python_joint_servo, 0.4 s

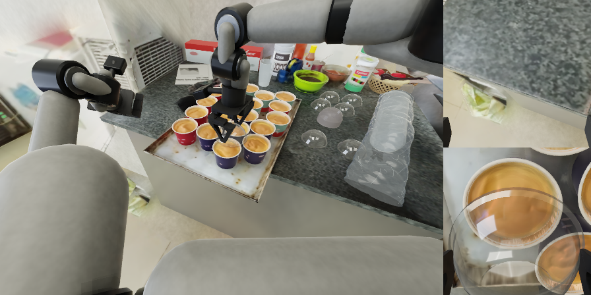R joints -94 14 -77 -80 94 80 -3, 447 21 133, -1 1 -100, 85 -53 -1, 80. L joints -10 37 24 -133 57 89 19, 546 342 151, 73 12 -67, -2 -98 -20, 89. Torso joints 557. Base. Camera 63 58 446, 71 -2 -70, -2 -100 1
right.servo_j([-1.641, 0.238, -1.337, -1.403, 1.647, 1.391, -0.048])
right.gripper.move(0.080)
left.servo_j([-0.172, 0.649, 0.413, -2.317, 0.995, 1.559, 0.338])
left.gripper.move(0.089)
torso.move(0.557)
base.move(0.000, 0.000, 0.000)

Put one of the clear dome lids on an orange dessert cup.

right.servo_j([-1.680, 0.185, -1.433, -1.353, 1.670, 1.310, -0.081])
right.gripper.move(0.078)
